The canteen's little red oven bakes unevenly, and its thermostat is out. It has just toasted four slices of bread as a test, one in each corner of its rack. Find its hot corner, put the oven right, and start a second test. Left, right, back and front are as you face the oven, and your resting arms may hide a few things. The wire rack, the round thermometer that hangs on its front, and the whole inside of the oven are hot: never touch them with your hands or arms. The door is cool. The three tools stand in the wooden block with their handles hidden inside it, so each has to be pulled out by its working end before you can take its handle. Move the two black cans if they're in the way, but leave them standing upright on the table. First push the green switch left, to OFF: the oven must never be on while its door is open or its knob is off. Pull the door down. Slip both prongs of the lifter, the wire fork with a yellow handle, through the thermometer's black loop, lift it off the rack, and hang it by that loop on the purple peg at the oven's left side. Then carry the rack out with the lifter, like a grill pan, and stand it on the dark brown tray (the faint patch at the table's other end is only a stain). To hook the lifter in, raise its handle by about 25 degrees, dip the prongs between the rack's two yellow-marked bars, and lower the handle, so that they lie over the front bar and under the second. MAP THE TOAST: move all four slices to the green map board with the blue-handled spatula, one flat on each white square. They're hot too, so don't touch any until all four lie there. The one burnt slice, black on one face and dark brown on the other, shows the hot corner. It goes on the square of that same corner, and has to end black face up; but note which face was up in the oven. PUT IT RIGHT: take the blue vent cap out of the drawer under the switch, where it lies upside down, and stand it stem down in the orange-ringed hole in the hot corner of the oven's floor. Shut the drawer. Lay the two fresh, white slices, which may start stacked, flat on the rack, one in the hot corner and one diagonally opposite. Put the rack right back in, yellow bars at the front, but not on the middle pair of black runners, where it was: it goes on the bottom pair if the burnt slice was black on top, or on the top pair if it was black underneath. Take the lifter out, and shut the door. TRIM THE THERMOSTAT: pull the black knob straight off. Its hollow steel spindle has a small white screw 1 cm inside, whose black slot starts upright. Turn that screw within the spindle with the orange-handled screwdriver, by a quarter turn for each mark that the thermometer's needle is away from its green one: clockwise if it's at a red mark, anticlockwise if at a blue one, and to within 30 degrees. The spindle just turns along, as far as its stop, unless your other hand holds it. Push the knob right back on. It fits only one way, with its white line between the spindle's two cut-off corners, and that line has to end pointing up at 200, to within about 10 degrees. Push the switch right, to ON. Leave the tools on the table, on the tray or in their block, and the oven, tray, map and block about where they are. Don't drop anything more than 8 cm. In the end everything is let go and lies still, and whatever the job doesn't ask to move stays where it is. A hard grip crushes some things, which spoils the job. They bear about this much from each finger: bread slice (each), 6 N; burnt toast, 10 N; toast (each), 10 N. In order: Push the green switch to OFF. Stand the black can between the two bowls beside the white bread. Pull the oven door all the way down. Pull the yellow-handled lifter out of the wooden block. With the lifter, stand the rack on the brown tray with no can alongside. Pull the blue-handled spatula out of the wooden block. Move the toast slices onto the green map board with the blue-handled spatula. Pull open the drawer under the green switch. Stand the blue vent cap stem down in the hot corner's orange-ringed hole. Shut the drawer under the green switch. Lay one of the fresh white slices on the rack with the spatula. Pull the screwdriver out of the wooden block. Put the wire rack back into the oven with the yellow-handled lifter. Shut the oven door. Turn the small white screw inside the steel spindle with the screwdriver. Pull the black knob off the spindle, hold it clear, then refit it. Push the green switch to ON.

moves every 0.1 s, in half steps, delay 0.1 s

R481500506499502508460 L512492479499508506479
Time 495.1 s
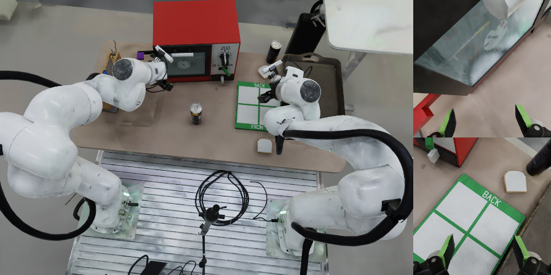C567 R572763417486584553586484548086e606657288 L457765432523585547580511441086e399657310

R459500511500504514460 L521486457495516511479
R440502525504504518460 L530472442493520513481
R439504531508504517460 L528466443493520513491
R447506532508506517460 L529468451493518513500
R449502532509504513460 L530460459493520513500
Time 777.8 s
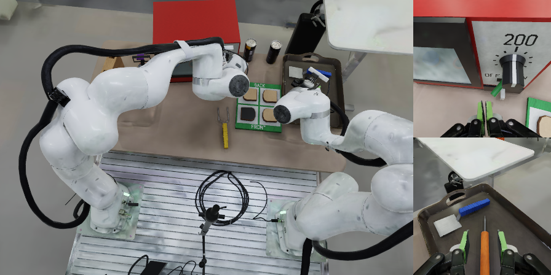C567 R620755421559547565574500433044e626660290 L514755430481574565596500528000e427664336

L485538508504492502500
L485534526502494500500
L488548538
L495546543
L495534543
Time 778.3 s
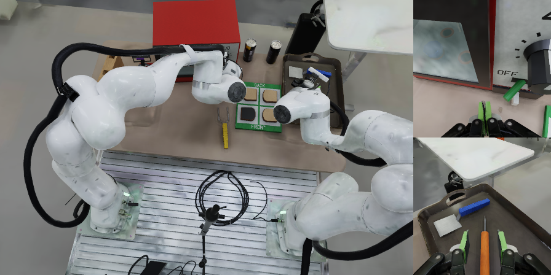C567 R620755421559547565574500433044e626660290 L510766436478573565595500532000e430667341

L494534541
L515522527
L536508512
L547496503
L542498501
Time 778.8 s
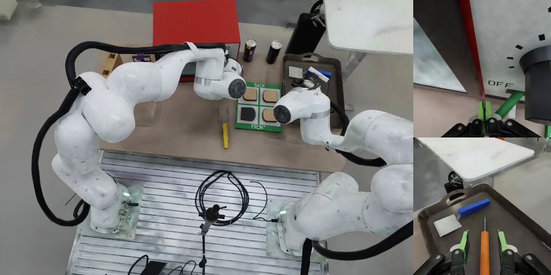C567 R620755421559547565574500433044e626660290 L514770441477572565595500532000e434671346

L545500509
L543500509
L541500506
L541500504
L524488483
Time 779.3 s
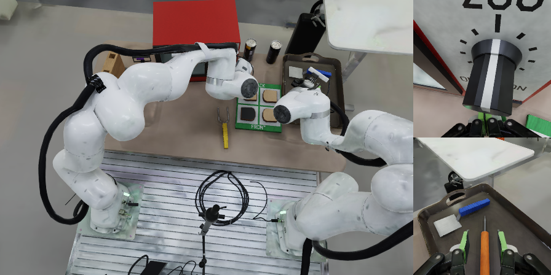C567 R620755421559547565574500433044e626660290 L524771443478572565595500532000e439675348

L510478465
L504456441
L490448429
L491432435500498500540
L492424449500498502540
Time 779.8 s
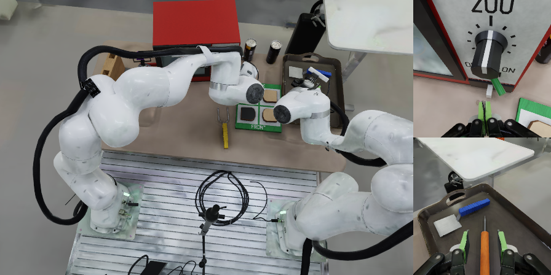C567 R620755421559547565574500433044e626660290 L526759429478572566595499532004e436670342

L493418469500500502540
L493420475500500500538
L494434483500500500529
L496450486498500500519
L499482492498500500510
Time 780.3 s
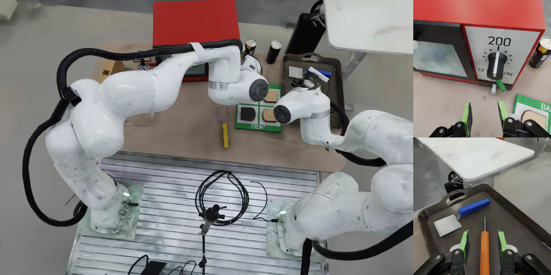C567 R620755421559547565574500433044e626660290 L524741423478572566595500532049e431665334

L500496498
hold
hold
hold
hold
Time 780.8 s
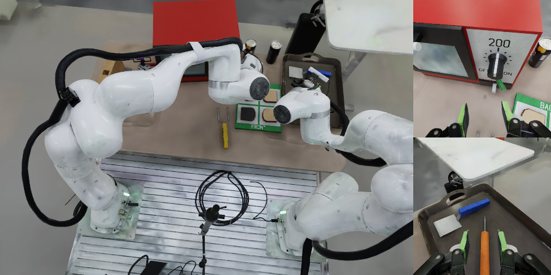C567 R620755421559547565574500433044e626660290 L524740423478572565595500532051e430665334

hold
hold
hold
hold
hold
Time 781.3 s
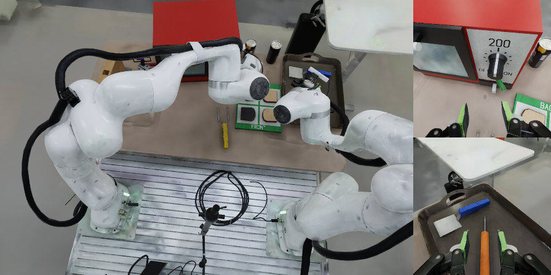C567 R620755421559547565574500433044e626660290 L524740423478572565595500532051e430665334

hold
hold
hold
hold
hold
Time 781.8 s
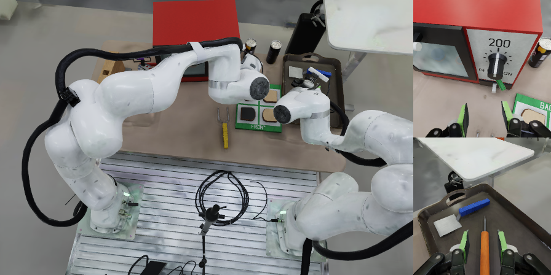C567 R620755421559547565574500433044e626660290 L524740423478572565595500532051e430665334

done
